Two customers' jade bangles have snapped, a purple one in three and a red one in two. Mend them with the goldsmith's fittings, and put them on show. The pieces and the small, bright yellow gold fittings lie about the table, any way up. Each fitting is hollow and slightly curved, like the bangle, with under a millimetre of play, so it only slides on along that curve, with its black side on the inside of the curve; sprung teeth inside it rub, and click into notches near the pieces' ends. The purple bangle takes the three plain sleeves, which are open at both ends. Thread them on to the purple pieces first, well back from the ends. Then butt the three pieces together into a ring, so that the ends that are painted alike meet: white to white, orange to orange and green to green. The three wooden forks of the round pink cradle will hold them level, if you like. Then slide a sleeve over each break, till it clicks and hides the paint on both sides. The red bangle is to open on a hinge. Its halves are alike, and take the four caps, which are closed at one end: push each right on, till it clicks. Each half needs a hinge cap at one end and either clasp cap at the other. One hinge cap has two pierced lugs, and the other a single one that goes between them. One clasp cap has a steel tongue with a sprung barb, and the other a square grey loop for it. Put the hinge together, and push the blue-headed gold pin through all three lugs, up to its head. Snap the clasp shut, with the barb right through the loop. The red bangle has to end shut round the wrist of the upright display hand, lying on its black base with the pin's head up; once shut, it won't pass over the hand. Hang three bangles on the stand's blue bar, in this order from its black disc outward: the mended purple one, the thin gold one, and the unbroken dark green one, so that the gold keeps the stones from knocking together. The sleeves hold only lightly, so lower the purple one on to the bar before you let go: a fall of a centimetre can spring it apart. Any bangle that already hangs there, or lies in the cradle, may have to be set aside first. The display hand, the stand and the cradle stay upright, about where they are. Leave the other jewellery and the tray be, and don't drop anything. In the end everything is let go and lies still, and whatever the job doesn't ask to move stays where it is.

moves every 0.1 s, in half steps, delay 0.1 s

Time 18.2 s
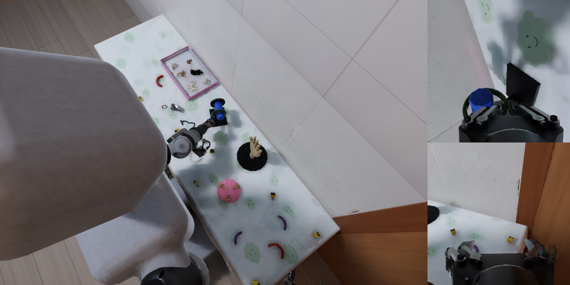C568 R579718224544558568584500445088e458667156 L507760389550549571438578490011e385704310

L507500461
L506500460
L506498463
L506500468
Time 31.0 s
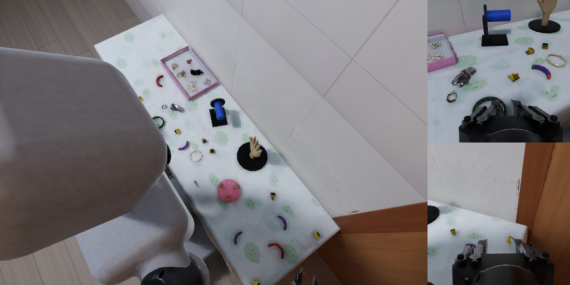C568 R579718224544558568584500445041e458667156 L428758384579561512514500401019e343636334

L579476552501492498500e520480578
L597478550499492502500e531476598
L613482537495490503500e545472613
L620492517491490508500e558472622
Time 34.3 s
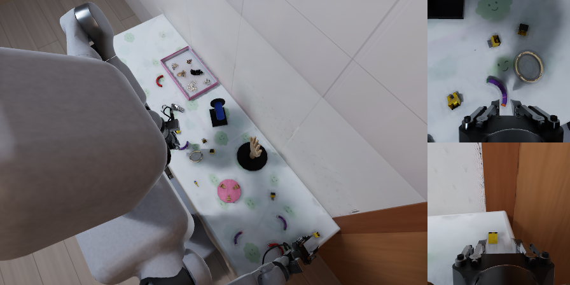C568 R610771251577549541547500412041e472703187 L462768353526596505520499402019e404629399

R503504503
hold
hold
hold
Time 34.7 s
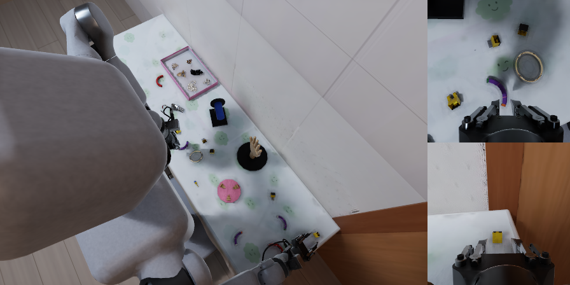C568 R611771251577549540547500412041e473704189 L462768353526596505520499402019e405629399

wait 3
R502502504499502502495 L500504500
R505504507499504502495 L503508500
R506502511 L502512501
R506504508500502503500e512500495 L503512505502502501500
R506506505e515498492 L502512504
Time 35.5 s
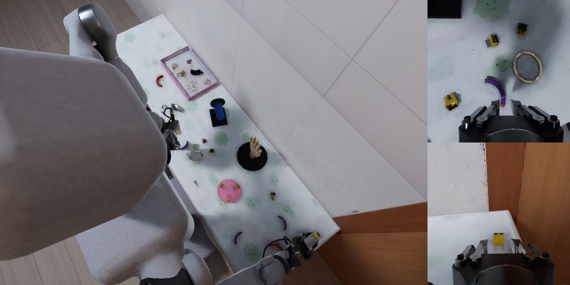C568 R612772252577551538544500410037e474705190 L462769353526597504519499402019e407630399

R506504505499502502500 L505512504
R505504504 L502510504
R505504504 L503510505
R505506504 L503510505
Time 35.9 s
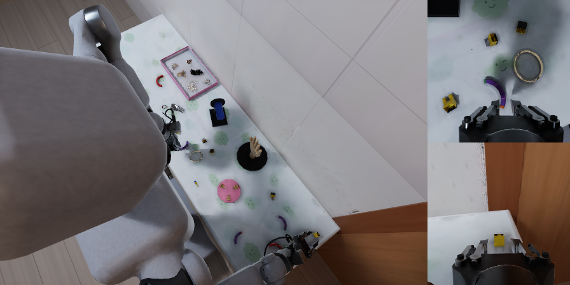C568 R613772253577551538544500410037e476705190 L462771353525597505519500402019e410631400

R505506504e515498492 L505512504
R507506504e516496490 L503512503
R509506502 L502512504
R506504502 L503510505
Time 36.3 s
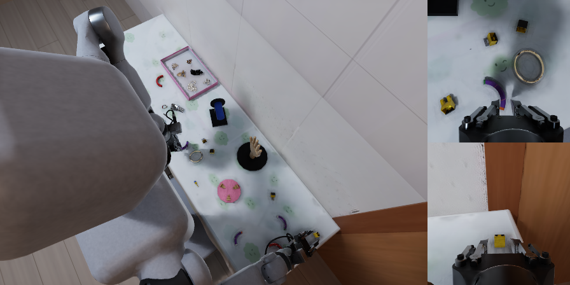C568 R614774254577551538544500410037e478705190 L463773353526597505519500402019e412633400

R504502501 L503508505
R504502501 L505506504
R504504501 L503508503
R506504502 L503508503
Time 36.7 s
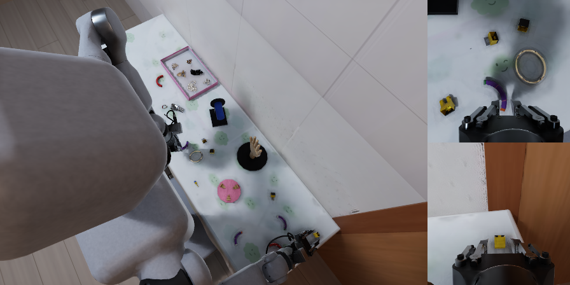C568 R615774254577551537544500410037e479706190 L463774353526597505519500402019e414633400

R504502501 L502506504
L503502503
hold
hold
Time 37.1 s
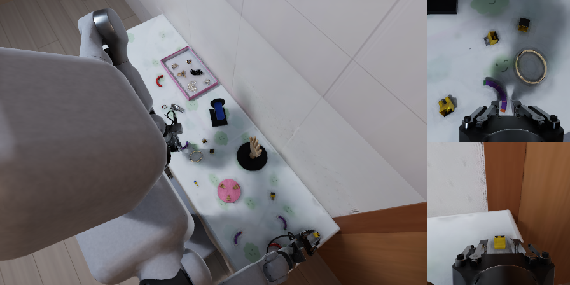C568 R616774254577551537544500410037e480706190 L464775353526597505519500402019e414634401

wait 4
R500500500500502500464 L499502502500502500481
R500500500500502500464 L500502500500502500481
R499500502500500500476 L499500502500500500489
R499500502500500500483 L497500500500500500491
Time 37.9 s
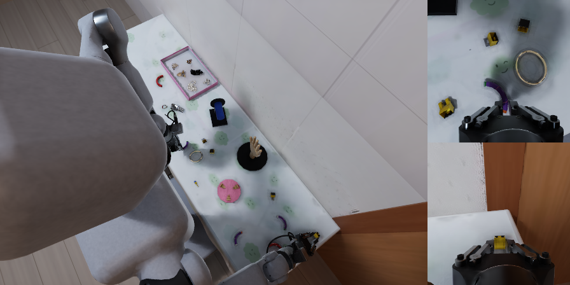C568 R616775254577551537543500410018e480706190 L464775353526597505518500402009e413633400

R499500502500500500483 L497500500500500500491
R499500502500500500483 L497500500500500500491
R499482502 L497482500
R499464502 L497466500
R501442498 L503446497
R504432495 L504434498
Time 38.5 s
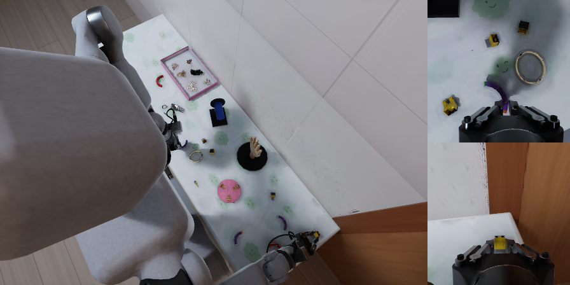C568 R615769255577552537543500410018e479705189 L463769354525597505518500402009e409631400

R504454498 L504456498
R504480498 L507482498
R501498496
R502498494
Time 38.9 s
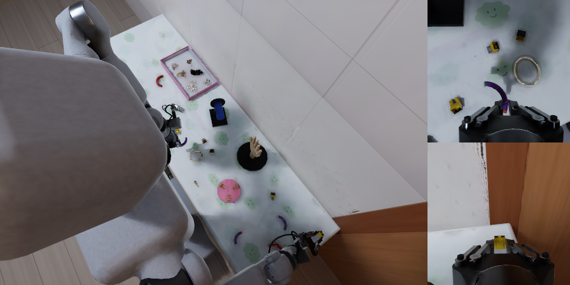C568 R615763255577551537543500410018e478704188 L464764354526597505518500402009e402627398

R501498496
hold
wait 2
L513498498500504497491e506500502
L553486488499516492491e528496508
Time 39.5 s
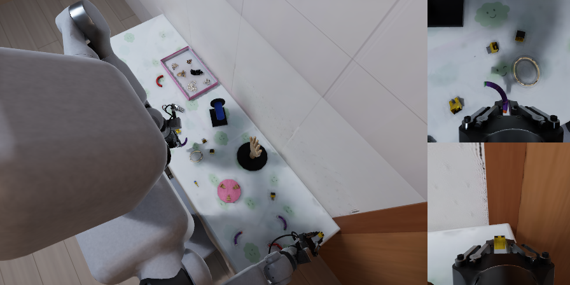C568 R616763255577551537543500410018e478704188 L464764353526596504518500402009e405627399

L606468473499532483491e561492516
L653448452499548473491e591484518
L673430428499562470491e614474514
L676414401499574470491e632464506
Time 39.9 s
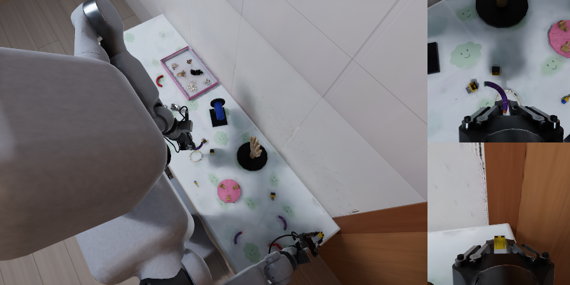C568 R616763254577551537543500410018e478704188 L490754342540591491484497401009e421623400

L666402376502582470491e646452494
L637400357508586472491e652446478
L604404344510588477491e650438461
L569412340511588481491e643434444
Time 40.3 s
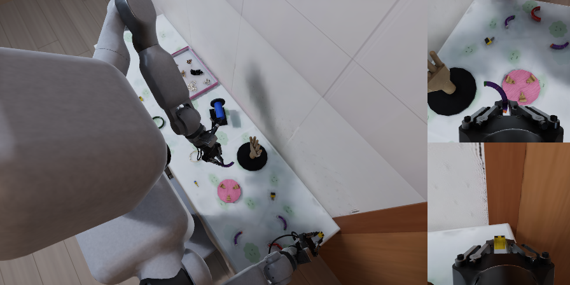C568 R616763254577551537543500410018e478704188 L517735312542584467430507429009e449613396

L536426354517582483492e630432433
L509442370519574487492e615436425
L491458389518566492492e595444424
L484470415517554493492e574454429
